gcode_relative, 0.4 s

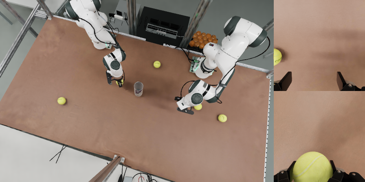R 355 -194 77, 0 -2 -100, -85 -52 1, 68. L 390 377 178, -18 -1 -98, 3 -100 1, 89. Camera 779 107 1433, -28 -9 -96, -30 95 0

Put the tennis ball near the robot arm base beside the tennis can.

T1 G91 G1 X6.6 Y14.0 Z-22.9 A0.0 B0.0 C0.0 S28.5
T2 G91 G1 X-0.1 Y56.1 Z-17.1 A-0.1 B1.3 C-0.1 S89.2
